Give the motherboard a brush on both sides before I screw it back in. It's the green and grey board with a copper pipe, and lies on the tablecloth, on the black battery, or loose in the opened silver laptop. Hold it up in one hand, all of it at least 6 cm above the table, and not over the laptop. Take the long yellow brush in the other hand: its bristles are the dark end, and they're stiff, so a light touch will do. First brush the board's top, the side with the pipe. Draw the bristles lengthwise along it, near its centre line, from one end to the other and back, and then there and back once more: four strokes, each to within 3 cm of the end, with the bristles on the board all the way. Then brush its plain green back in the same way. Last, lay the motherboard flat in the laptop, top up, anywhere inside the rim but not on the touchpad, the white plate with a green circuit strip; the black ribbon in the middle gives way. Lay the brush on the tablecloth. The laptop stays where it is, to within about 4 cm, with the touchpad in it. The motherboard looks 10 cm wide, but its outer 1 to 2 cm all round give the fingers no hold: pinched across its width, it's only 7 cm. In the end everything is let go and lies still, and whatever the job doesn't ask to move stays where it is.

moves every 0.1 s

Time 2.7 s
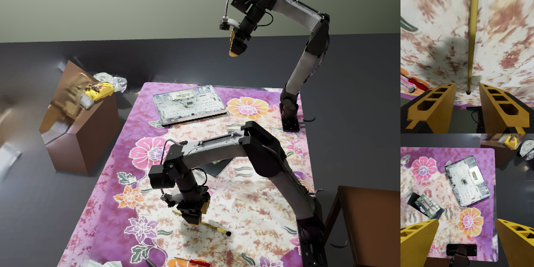C540 R534663572452587506510499600094 L502727418528595487541500591037

L498501501
L498500501
L498500501
L498500501
L498500501
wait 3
L498506501
L497512503500501502500
L499516503
L505517502
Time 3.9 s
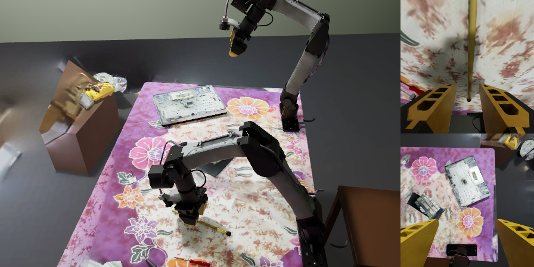C540 R534663572452587506510499600094 L500730419524596487543501590037

L507517500
L506515499
L506512499
L506510498
L506507499
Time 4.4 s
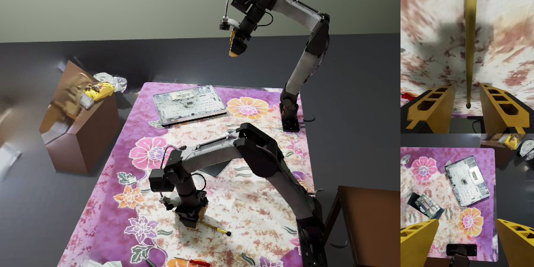C540 R534663572452587506510499600094 L500735419524596487543501590036

L506507499
L506507498499500498464
L506507498499500498464
L506507496499500498489
L506507495499499498494
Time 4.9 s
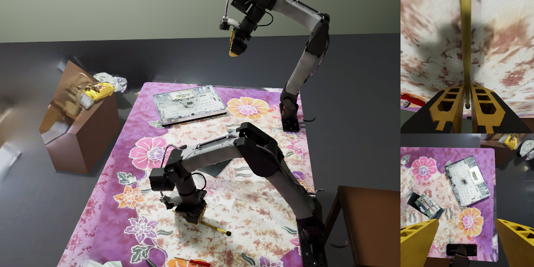C540 R534663572452587506510499600094 L500735420524596488544501590007

L506507495499499498494
L506507495499499498494
R497503497500499500488 L505498495
R493505494500497501488 L505489495
R487512488500494502494 L508469499499493500494
R481516480500491503500 L509449504499487503494
R479523469500488504500 L510447517499469511494
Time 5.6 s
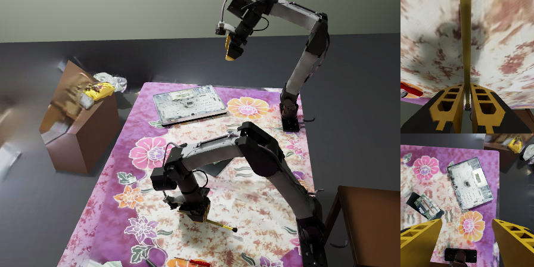C540 R529668569450586503503498600083 L504729420530594486539501592007

R478526462500486505500 L511451529500453518494
R482529456499485505500 L522465535502441516494
R485529454499485506500 L531480535504433511494
R490529452498485506500 L536489534506430505494
R494529451498485505500 L538490533508428503494
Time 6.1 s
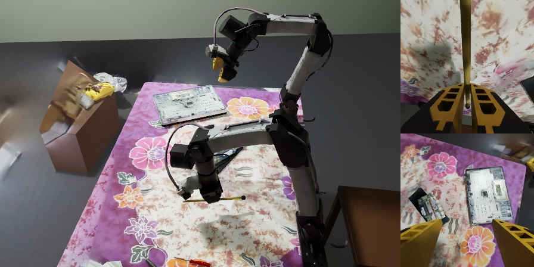C540 R520683551444583491479497598083 L512721432514599501473503596007

R500530450497485505500 L539490532510427500494
R503530449496485505500 L541490530512427497494
R509529449496485505500 L543496528513428492494
R512529449496485505500 L544501526514430488494
R518529451495485504500 L535517519512445487494
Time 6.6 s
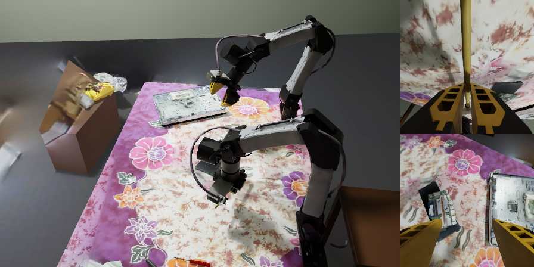C540 R520698531443578476457496590083 L525722442504597522411494546007

R521530452495485504500 L525529513509460489494
R525531455495486504500 L516529506505476491494
R528532456495486503500 L513523502503486492494
R528536464495487502500 L509518501502492494494
R526538469495489502500 L508517500502495495494
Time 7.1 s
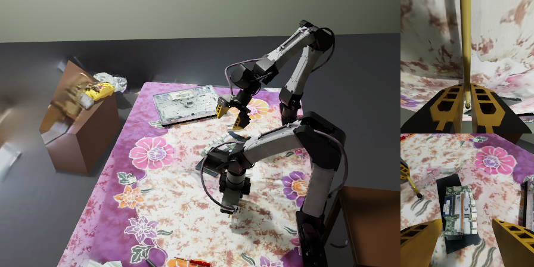C540 R529714513444573460439496579083 L528733444503596528403497522007

R519539481496493500500 L508514500502496496494
R513539489498496498500 L507512500501497497494
R509532496499499497500 L507509500501497497494
R508523497 L508509499501498497494
R505511497 L509509499501498496530
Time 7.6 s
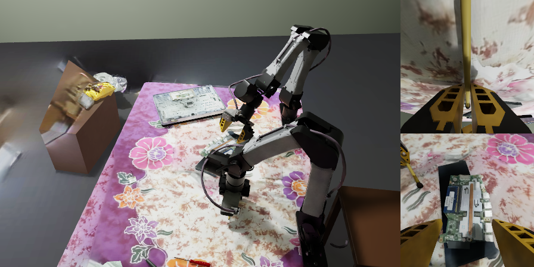C540 R533727511446572457436497577083 L528734444502596529402496520011

R503504497 L509509498500499496530
R502501496 L512510497500499495519
R502500496 L515510495499499493500
R502500496 L516511494498499493500
R502500496 L516510494499499493500
R502500496 L515503495499499493500
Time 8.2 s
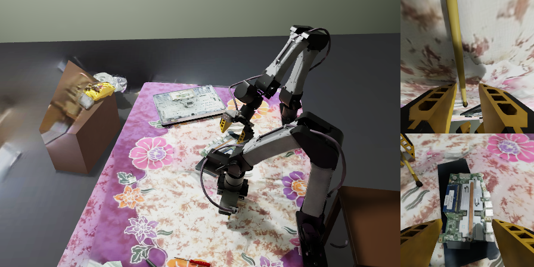C540 R533727511446572457436497577083 L526734445500595530402493520035

R502500496 L515495495499499493500
R502501497 L513477493500506495500
R502501498 L507458494502513500500
R502500499 L496455497509534511500
L490461497516552519500
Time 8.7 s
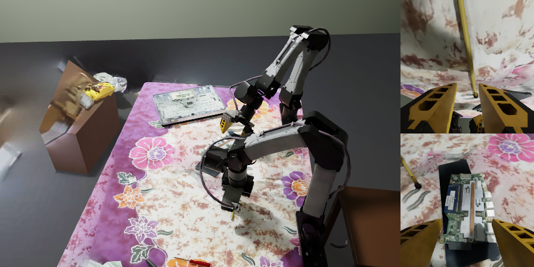C540 R534728510446572457436498577083 L531727442510596528408498539035

L494476493518564521500
L497484492520571523500
L496484494522574528500
L496485494524575530500
L496486495525575533500
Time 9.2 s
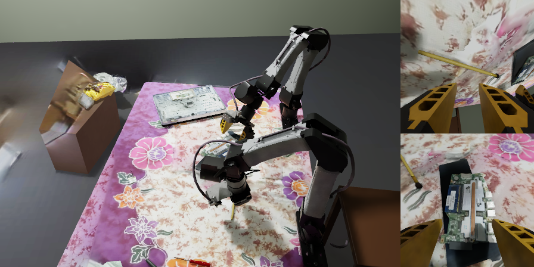C540 R534728510446572456436499577083 L532723438515591539471467590035

L496486495526574535500
L495486496527572538500
L494485496528571541500
L493484496528569544500
L492483496529567547500
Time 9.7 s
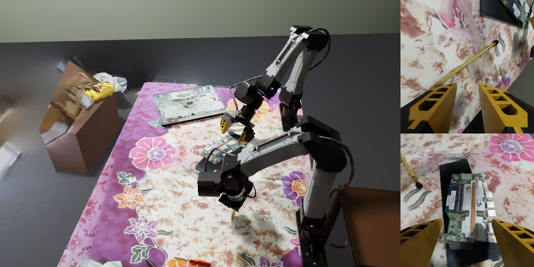C540 R534728510447572456436499576083 L533721434517584551562450561035

L491483496529565550500
L490484496529563553500
L490496497526554549500
L490507499523546544500
L495515501517530530500
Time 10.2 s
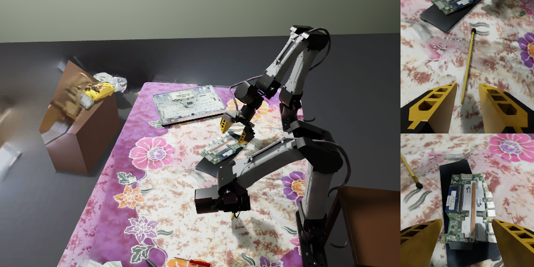C540 R534727510446572456436499576083 L530723430513577563599489492035

L502517502512517516500
L504509503508508507500
L503501502507502503500
L502496502506500502500
L502496502506498500500
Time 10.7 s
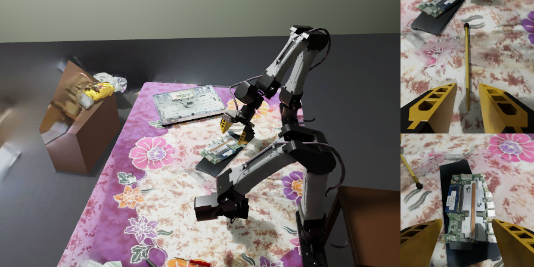C540 R534727510446572456436499576083 L530728430514575565598500479035

L502496502505498500500
L502496501505497499500
L502496501505497499500
L502496501505497499500
L502496501505497499500
L502496501505497499500
L502496502504498500500
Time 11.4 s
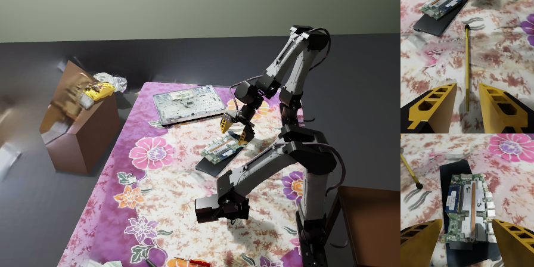C540 R534727510446572456436499576083 L530727430513573567598500480035

L501497502
L501497501
L500498500
L500498500
L499498500
L499498500
L499498500
L499498500
L499498500
L499498500
L499498500
L500498500
L500498500
L499498500
L499497500
L499497500
R501507499 L498503503
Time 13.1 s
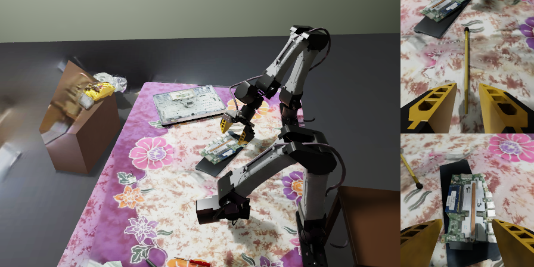C540 R534728510446572456436499576083 L531728430513572568598501481035

R502513499499500501500 L497509506500498501500
R502517499 L499514507
R502521500 L503516507500498496500
R502519500 L505516507500499495500
R500516501 L506517506500499495500
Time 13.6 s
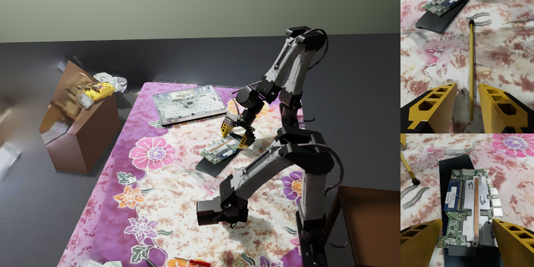C540 R535733509445570455435499576083 L529733431508572569598505483035

R500513501 L505514505500500495500
R499512501 L505511504500500495500
R499508501 L504508504500501496500
R499506501 L504507503499501497500
R500506501501500499460 L504507503498501497465
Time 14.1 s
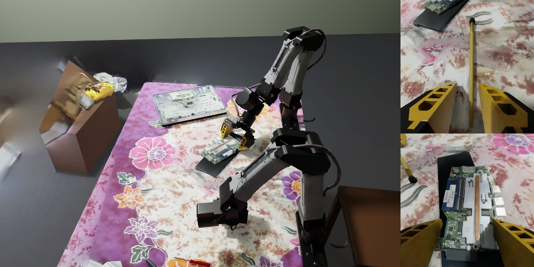C540 R535734509445570454435499576075 L529734432508571570599504484023

R500506501501500499460 L505507502498501497465
R500506501501500499460 L505507502498501496489
R500506501501500499460 L505507502497501496493
R500506502501500499460 L505507502497501496493
R500506501 L505507502498501496493
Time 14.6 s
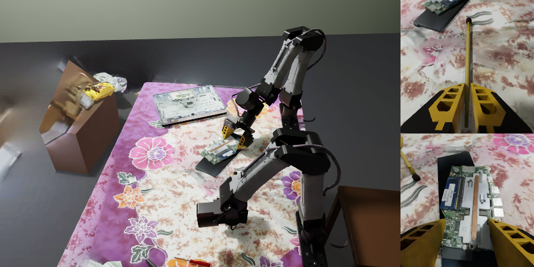C540 R535734509445570454435499576068 L529734432508571570599504484008

R498499500 L505504501498501496493
R497491499 L504501501498501496493
R495472498 L503493502498501497493
R492454497 L502485502498501497493
R483438493504498512490 L497473501
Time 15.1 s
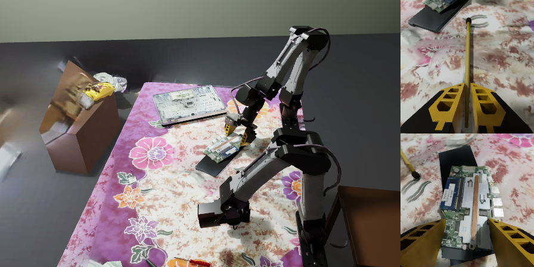C540 R538730511451576458435500576068 L532732432512570570599498484008

R471423488506495524490 L491463501497501503493
R461427484512493534490 L483456499497498506493
R458442486518493537490 L479454496497495506493
R459458487523495537490 L474454493497492505493
R460464489526497537490 L472455490497489504493
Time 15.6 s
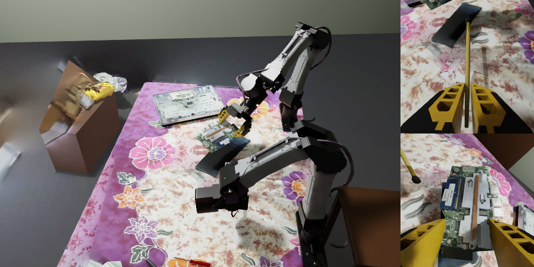C540 R528712504431561462433464565068 L527716432506571570599503488008

R463465489527499537490 L470455486498486504493
R465462490528501537490 L470455485498485503493
R469460490530504536490 L471454484498484503493
R473459491531507535490 L472454483498484503493
R480458492531511534490 L476452484499484503493
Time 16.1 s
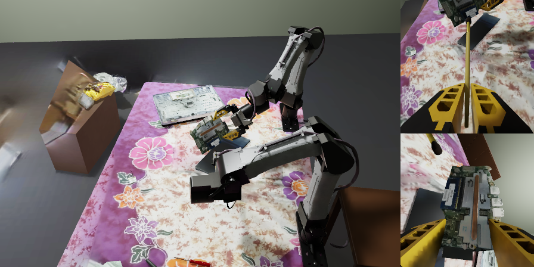C540 R519704497411536474455421542068 L516700426490572569600507507008

R485458495531515533490 L478450486499484504493
R494462498532520529490 L485455496499489503493
R502465501534524526490 L492459505500493503493
R512470501531526521490 L499468514500499502493
R518474501529527516490 L503474520499503502493
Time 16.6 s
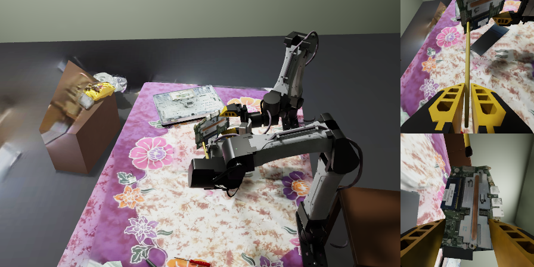C540 R521693491400506495493401514068 L512687426481571568598511516008

R518482500521521510490 L504481520499504502493
R515488499514514505490 L503486515499504502493
R508493503508509501490 L502493509
R502494504504506501490 L501498506499501500493
R499493503501505501490 L501498504
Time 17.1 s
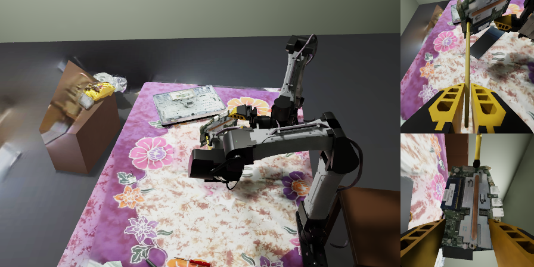C540 R526692491400501506499400497068 L513685430483570569599511513008

R498493502499504501490 L501498504
R498493501498503501490 L501498504
R498493500498503501490 L501498504
R498492500497503501490 L501498504
R498492500497503502490 L501498504
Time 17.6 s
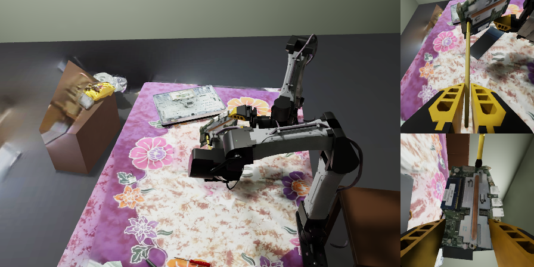C540 R526692491400501507499400495068 L513685430484570569599511512008

R498491500496503502490 L501498502
R498491500497503502490 L500498501
R498492500498503501490 L500498500
R498493500498503501490 L500497500
R498492500497502501490 L500497500
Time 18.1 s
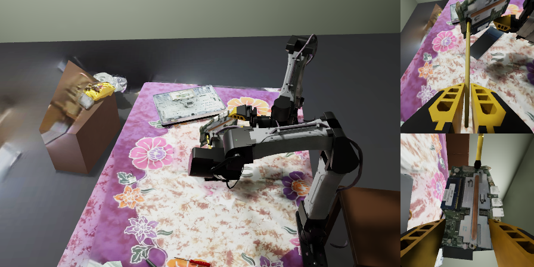C540 R526692491400501507499400495068 L513685431484571569599510512008

R498491500496502502490 L500497500
R498491500496502502490 L500497500
R498491500496503502490 L500497500
R498492500497503502490 L500497500
R498492500497502502490 L499497500
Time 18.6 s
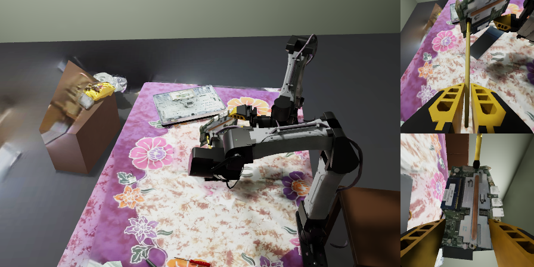C540 R526692491400501507499400496068 L513686431484571568599510512008

R498492500497502501490 L499497500
R498493500498502501490 L499497500
R498493500497502501490 L499497500
R498491500496502502490 L499497500
R498491500496502502490 L499497500
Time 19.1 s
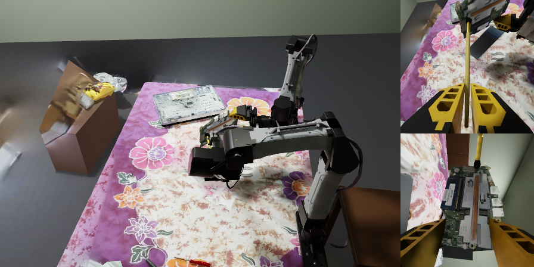C540 R526692491400501507499400495068 L513686431484571568599510512008

R498492500496502502490 L499497500
R498492500497502502490 L499497500
R498492500497502501490 L499497500
R498493500497502501490
R498493500497502501490
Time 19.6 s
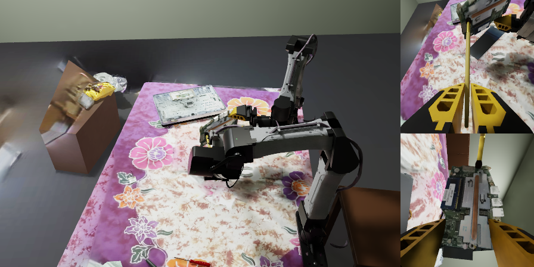C540 R526692491400501507499400495068 L513685430484571568599511512008

R498491500496502502490
R498491500496502502490
R501492497496501502490 L499504500500500498493
R503492494496500502490 L497510500500500496493
R505492493497500501490 L498510500500501496493
R505493492497499501490 L498509500500501496493
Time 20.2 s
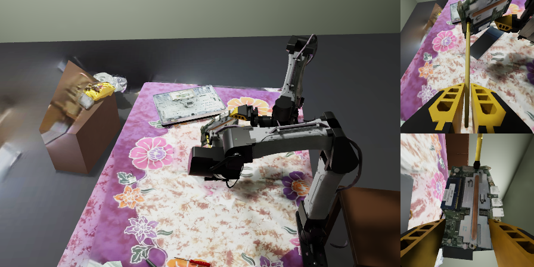C540 R528692491400501507499400495068 L513685430485571568599509512008

R504492492497499501490 L497508500
R503491492496499502490 L496506501
R502491492496499502490 L498507506500502498493
R501492493496499502490 L501507511500504498493
R499492493496498501490 L505507520500508498493
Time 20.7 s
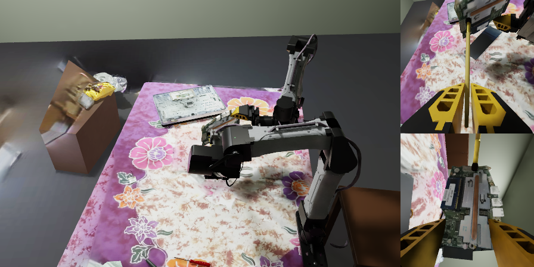C540 R528692491400500509499400495068 L514686433488572568599509509008

R498493493497498501490 L508506527501510498493
R498493492497498501490 L511506531501511498493
R498492492496497501490 L512505532502512498493
R499492490496497501490 L513505531502512498493
R499492489496496502490 L514504531502512498493
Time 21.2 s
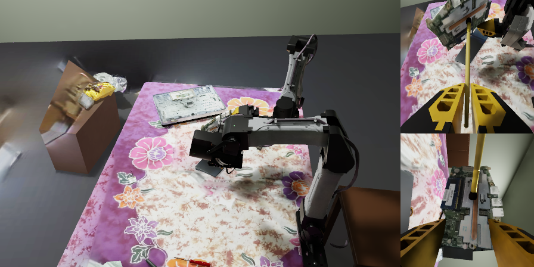C540 R528692492400501510499400494068 L520686444499573568599509492008

R501491488495496502490 L515504531502512498493
R502492487496495501490 L516504531503512498493
R503493487497496501490 L513504525503509498493
R503493487496496501490 L510504521502507498493
R501492490496497502490 L501504508502502497493
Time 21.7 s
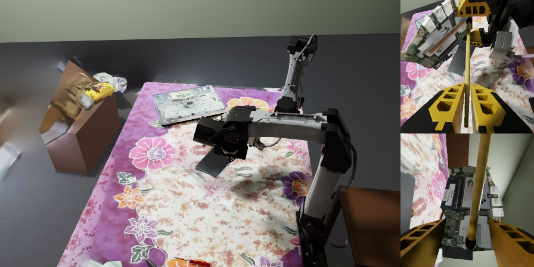C540 R529692491400500508499400495068 L527686453509573567597509477008

R500492491496497502490 L493504498502497497493
R498492493496498501490 L483504486502492497493
R497494495 L477505478502488498493
R496493495497499501490 L472505470502485498493
R496492495496499502490 L472505468502484498493
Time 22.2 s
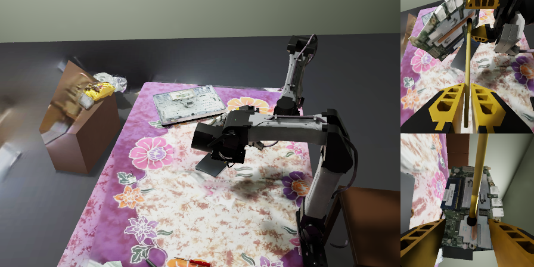C540 R529692491400500508499400495068 L523686447503573568599509486008

R498492494496499502490 L474505467502484497493
R499492493496498501490 L475505467502484497494
R500494492497498501490 L477505467502484498494
R501493491497497501490 L478505466503485498494
R501492490496497501490 L482505471503487498494
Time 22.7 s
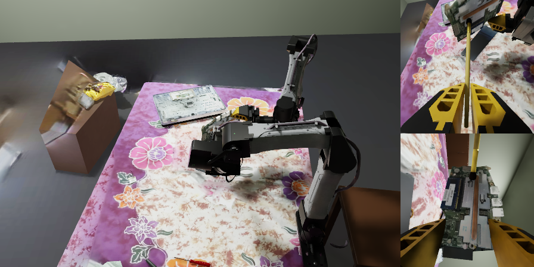C540 R528692491400500508499400495068 L515686434489573568599509506007

R502492490496497501490 L486505477503490498494
R501492491496498501490 L490505487502494498494
R501491492495498502490 L493505493502496498494
R499491493495498502490 L496505502502499498494
R499491493495498502490 L498505508502502498494
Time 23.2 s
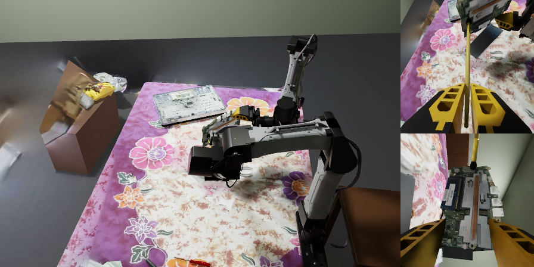C540 R529692491400500507499400495068 L514686430486573567599509511007

R498492494496499501490 L503505518502506498494
R497492495496499501490 L508505528502509498494
R497492494496499501490 L511505534502512498494
R497491493495498502490 L513505534503512498494
R497491492495497502490 L514504534503512498494
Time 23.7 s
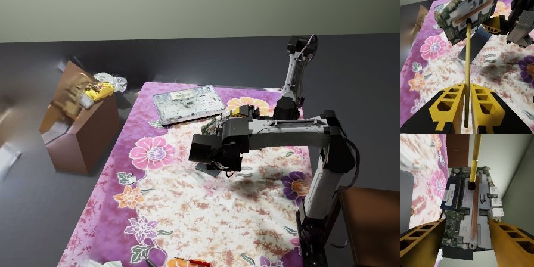C540 R529692492400500510499400495068 L518686441496574568600509496007

R498492490496496502490 L515504534503512497494
R499493488497496501490 L517504533503512497494
R501493487497495501490 L518504533503512497494
R502493487497495501490 L515504527503510497494
R503493486497495501490 L512504522503508497494
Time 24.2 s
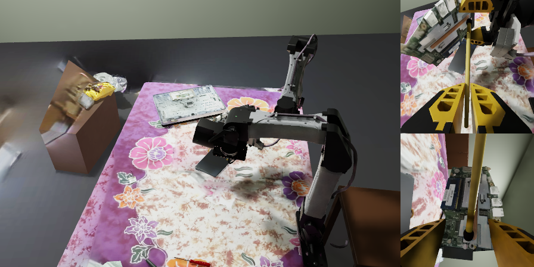C540 R529692491400500508499400495068 L526686452508573567597509479007

R501493489497496501490 L501504509503502498494
R499493491497497501490 L493504499502498498494
R498493493497498501490 L484504488502493498494
R497493494497498501490 L478504480502489498494
R497493494497499501490 L473504472502486498494
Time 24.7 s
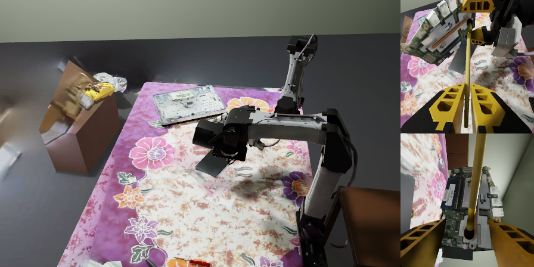C540 R529692491400500508499400495068 L525686450506573568598509482007

R497493495497499501490 L473505470502485498494
R498493494496498501490 L474504469502485498494
R498492492496498501490 L475504469503485498494
R500492491496497501490 L476505468503485498494
R501492490496497502490 L478505468503485498494
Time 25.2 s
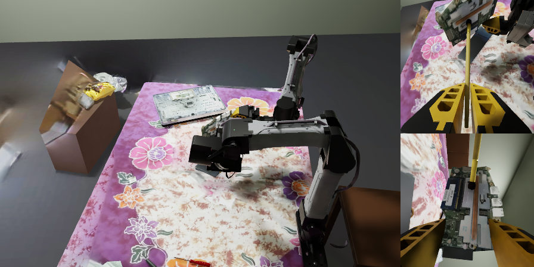C540 R529692491400501508499400495068 L517686437493573568600510500007

R502491489496496502490 L480505467503485497494
R503492488496496501490 L482505467502485497494
R500494492497498501490 L483505466502486498494
R496493496497499501490 L484505466502486498494
R489492503496502501490 L487505470502488498494
